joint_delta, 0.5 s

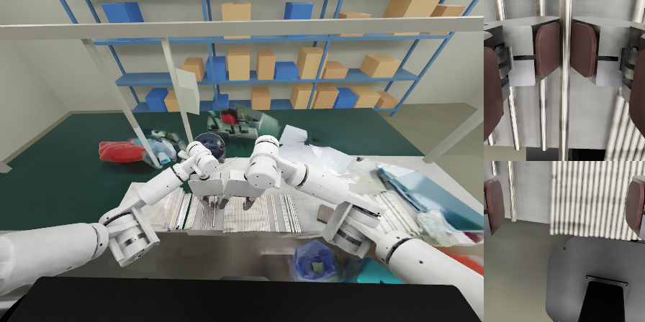R joints 150 -105 24 80 49 -96 -104, 452 53 160, 11 25 -96, 4 -97 -25, 101. L joints -121 -98 139 -76 -21 100 -56, 517 169 20, -1 -4 -100, 4 -100 4, 19. Torso joints 362. Base. Camera 63 -2 886, 69 2 -73, 2 -100 -1

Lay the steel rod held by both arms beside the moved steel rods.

L485497540536485476476503 B500500499
